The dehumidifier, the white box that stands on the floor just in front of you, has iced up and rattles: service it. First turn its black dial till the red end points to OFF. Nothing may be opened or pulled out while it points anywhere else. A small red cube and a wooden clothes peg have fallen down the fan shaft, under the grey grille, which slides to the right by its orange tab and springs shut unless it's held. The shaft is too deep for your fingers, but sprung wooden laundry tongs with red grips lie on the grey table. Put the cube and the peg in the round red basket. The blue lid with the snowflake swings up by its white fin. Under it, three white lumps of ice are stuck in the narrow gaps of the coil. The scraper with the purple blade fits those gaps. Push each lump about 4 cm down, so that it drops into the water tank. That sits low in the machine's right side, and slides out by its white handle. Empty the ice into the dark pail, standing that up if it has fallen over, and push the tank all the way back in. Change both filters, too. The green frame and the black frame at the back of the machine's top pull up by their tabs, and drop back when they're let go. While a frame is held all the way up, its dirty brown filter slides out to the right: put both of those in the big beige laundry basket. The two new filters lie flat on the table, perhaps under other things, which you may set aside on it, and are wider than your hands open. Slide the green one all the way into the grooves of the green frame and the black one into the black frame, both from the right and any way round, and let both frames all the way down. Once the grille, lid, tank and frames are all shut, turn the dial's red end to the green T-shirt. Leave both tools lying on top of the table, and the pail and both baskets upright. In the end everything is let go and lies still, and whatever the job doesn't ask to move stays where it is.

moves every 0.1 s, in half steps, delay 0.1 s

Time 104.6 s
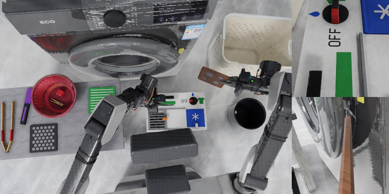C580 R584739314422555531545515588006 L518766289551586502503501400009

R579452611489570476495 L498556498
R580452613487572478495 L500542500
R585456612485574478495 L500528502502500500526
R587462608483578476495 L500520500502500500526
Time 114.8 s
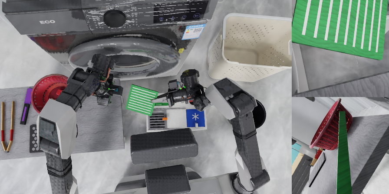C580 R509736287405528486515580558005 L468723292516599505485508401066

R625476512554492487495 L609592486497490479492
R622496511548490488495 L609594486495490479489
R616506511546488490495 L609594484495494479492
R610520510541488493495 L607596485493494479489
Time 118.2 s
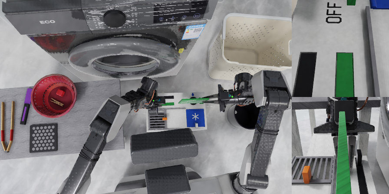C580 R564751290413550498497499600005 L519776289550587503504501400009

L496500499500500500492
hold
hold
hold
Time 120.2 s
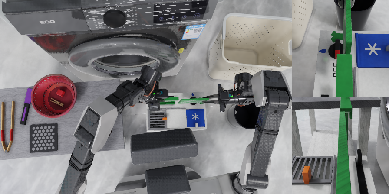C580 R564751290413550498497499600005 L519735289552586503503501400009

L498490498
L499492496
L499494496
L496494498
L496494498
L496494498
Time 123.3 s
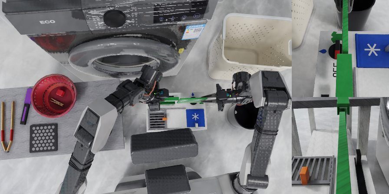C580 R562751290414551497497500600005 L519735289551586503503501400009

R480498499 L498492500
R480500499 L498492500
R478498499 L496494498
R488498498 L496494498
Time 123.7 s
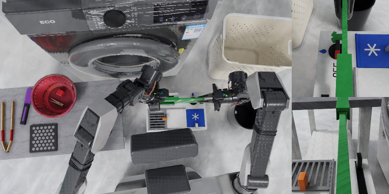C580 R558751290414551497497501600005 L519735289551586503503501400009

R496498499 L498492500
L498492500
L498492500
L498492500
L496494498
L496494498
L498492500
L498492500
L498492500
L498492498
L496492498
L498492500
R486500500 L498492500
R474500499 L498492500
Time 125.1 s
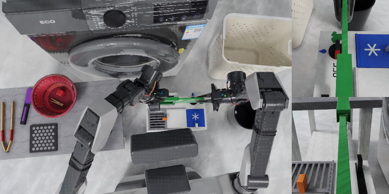C580 R557751290414551497497500600005 L519735289551586503503501400009

R462500497 L496494498
R458500497 L496494498
R454500498 L498492500
R452502498 L498492500
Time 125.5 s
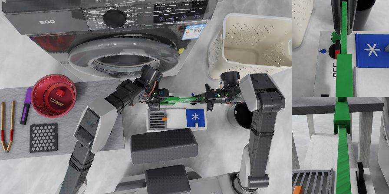C580 R550751290414551498498501600005 L519735289551586503503501400009

R442500495 L498492500
R438500494 L498492500
R436498494 L498494498
R436498494 L496494498
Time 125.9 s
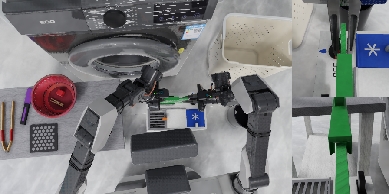C580 R540751290414552498499501600005 L519735289551586503504501400009

R446496495 L498492500
R454496498 L498492500
R462496497 L498492500
R464496497 L498492500
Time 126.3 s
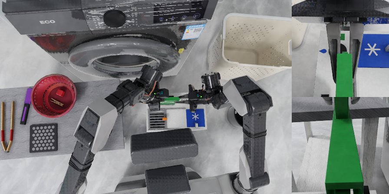C580 R532751289414552498498501600005 L519735289551586503504501400009

R476496499 L498492500
R486496498 L498492500
R490496499 L498492500
R490496499 L498492500
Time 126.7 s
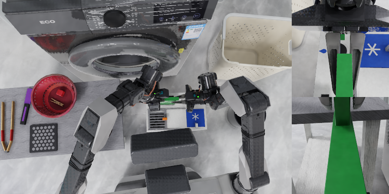C580 R529751289414552498498501600005 L519735289551586503504501400009

R490496499 L496494498
R490496499 L496494498
R490496499 L498492500
R490496499 L498492500
R490496499 L498492500
R490496499 L498492500
R490496499 L498492500
R490496499 L498492498
R490496499 L498492498
R490496499502498502525 L498492500
R490496499502498502525 L498492500
R498502502500500498518 L498492500
R509508505 L498492500
R511506505 L498492500
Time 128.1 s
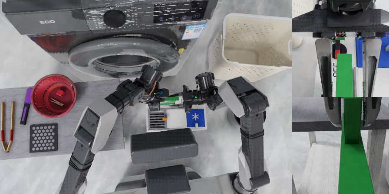C580 R526750288413549496495500600029 L519735289551586503504501400009

R508504503 L498492500
R504504501 L498492500
L498494498
L496494498
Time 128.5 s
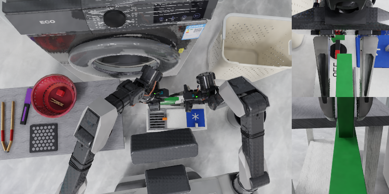C580 R527750289414550497496500600029 L519735289551586503504501400009

R530500502 L498492500
R558500501 L498492500
R582502521499502504500 L498514500
R588504533499502508500 L498536500
R564508553501504510500 L500572498
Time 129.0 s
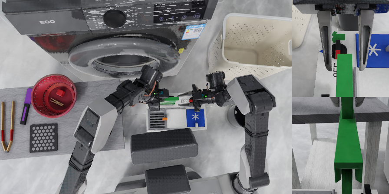C580 R539750291412548495495499600029 L519735289551586503504501400009

R535514555498504512500 L500602498
R510510532499500508500 L498620498
R505510511 L500620498
R500504498 L500614498
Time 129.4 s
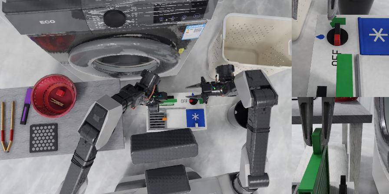C580 R545751299410543497496499600029 L519752289551586503504501400009

L500610498
L500592498
L500576498
L500556498
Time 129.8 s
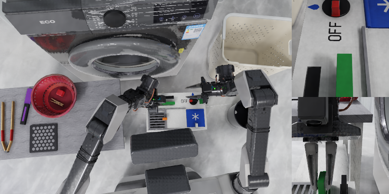C580 R546751299410543497496499600029 L519769289551586503504501400009

L500542498
L500526500500500500526
L500516500500500500526
L502512502500500500519
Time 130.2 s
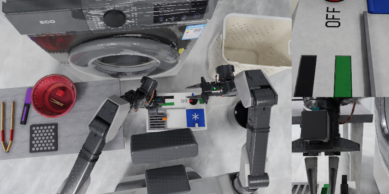C580 R546751299410543497496500600029 L518774288550586502504500400023

L504510502
L504510502
L504510502
L504508502
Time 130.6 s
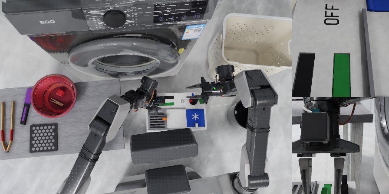C580 R546751299410543497496500600029 L518775288550587501503500400034

L502506500
hold
L500470502
L500440500
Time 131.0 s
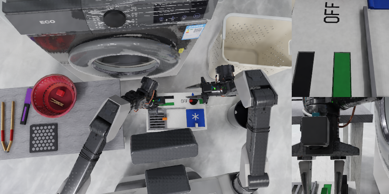C580 R545751299410543497496500600029 L518776288550587502503500400034

L483426522
L467430540
L456464545
L452488546
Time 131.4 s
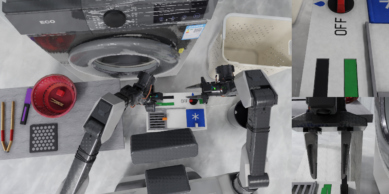C580 R545751299410543497496500600029 L514765293550587502503501400034

L473502523
L491504507
L502500496
L505500495
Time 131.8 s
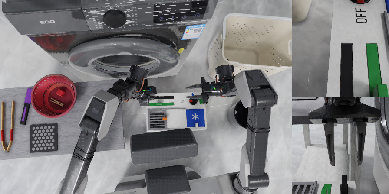C580 R545751299410543497496500600029 L508764298549587503505501400034

L504500497
L504500497
L504500497
L504498497
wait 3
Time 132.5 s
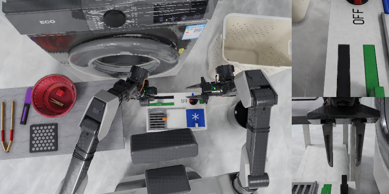C580 R545751299410543497496500600029 L508764297549587502504501400034

hold
L500516500
L500534500502502498500
L498552498
L495560495
L492552497
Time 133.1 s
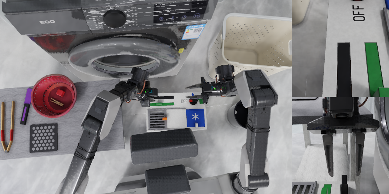C580 R545751299410543497496500600029 L510769297551586503502502400034

L494540499
L496520503500498500466
L495508505500498500466
L495500505500498500481
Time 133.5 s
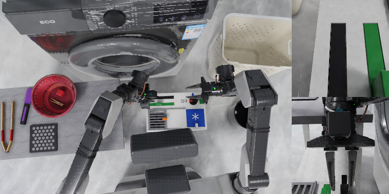C580 R545751299410543497496500600029 L509776296550586503503501400014

L496502499500500500492
L496502499498500502492
L496502499498500502492
L496502498
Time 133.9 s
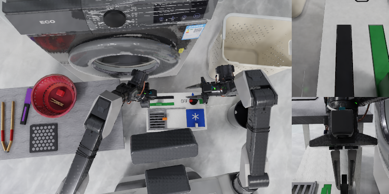C580 R545751299410543497496500600029 L509776297551586503503502400009

hold
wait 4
L498478500
L498454500
L498420498
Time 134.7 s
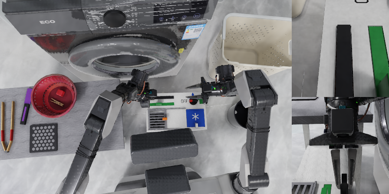C580 R545751299410543497496500600029 L509774297551586503503501400009

L500398498
L500388498
L500388498
L500394498
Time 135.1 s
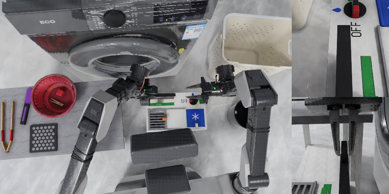C580 R545751299410543497496500600029 L509756297551586502503501400009

L498402498
L498424498
L498442498
L498458498
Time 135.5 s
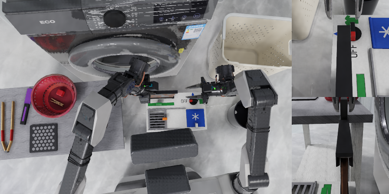C580 R545751299410543497496500600029 L509739297551586502503501400009

L499466496
L499478496
L499488496
L498492498
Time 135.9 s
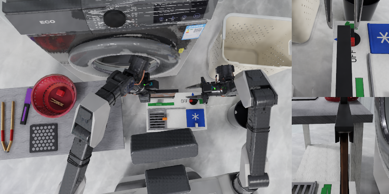C580 R545751299410543497496500600029 L509735297551586502503501400009

L499494496
L499494496
L496494498
L496494498
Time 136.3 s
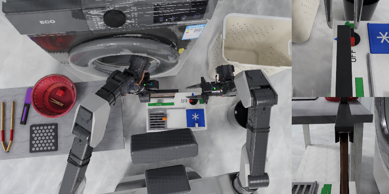C580 R545751299410543497496500600029 L509735297551586502503501400009

L496494498
L496494498
L496494498
L498494498
L498494498
L496494498
R474500501 L496494498
R448502499500502502500 L496494498
R426502493 L496494498
R425504488 L496494498
R437502490 L498492498
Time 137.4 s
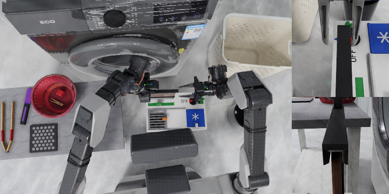C580 R536752299409542499498499600029 L509735297551586502503501400009

R449502491 L498492498
R472502494500498500470 L496494498
R490502497500498500470 L496494498
R500502500498500500484 L496494498
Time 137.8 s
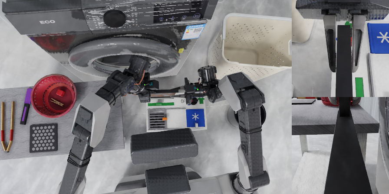C580 R527752298409541497496499600011 L509735297551586502503501400009

R500500500498502500494 L496494498
R500502500500502500495 L498494498
R500502500500500500495 L498494498
L496494498
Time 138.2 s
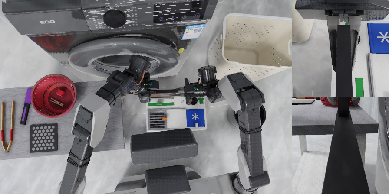C580 R527752298409541497497499600006 L509735297551586502503501400009

L496492498
L496494498
L496494498
L496494498
L498494498
R514502500 L498492498
R526504499 L496494498
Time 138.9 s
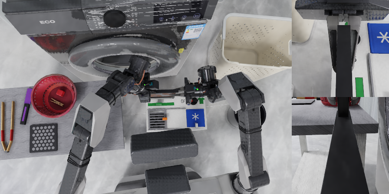C580 R527752298409541497496499600006 L509735297551586502503501400009

R544504504 L496494498
R554504505 L496492498
R564504504 L498494498
R566504504497504496494 L496494498
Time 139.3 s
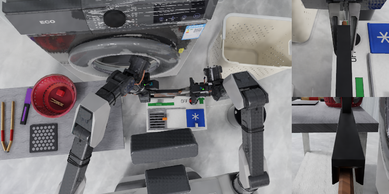C580 R534752298408540496495498600006 L509735297551586502503501400009

R566504504497504496494 L496494498
R566502504499504496494 L498494498
R568502507498506498494 L498494498
R564500506 L496494498
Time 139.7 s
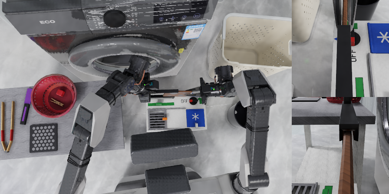C580 R546752298409541496495498600006 L509735297551586502503501400009

R562500506 L496494498
R560498506 L498492498
R548498506 L498494498
R535498507 L496494498
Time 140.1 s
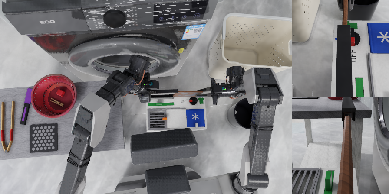C580 R558753298409542497496499600006 L509735297551586502503501400009

R517496506 L496494498
R507496505 L498494498
R501496504 L498494498
R501496504 L496492498
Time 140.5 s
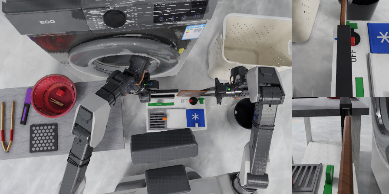C580 R561753298409542497497500600006 L509735297551586502503501400009

R499496504 L496494498
R499494504 L498494498
R500496502 L498494498
L496494498
L496494498
L498492498
L498494498
L496494498
L496494498
L498492498
R516488502 L498514498
R530476504 L496538498
R555462525497512496495 L499574496
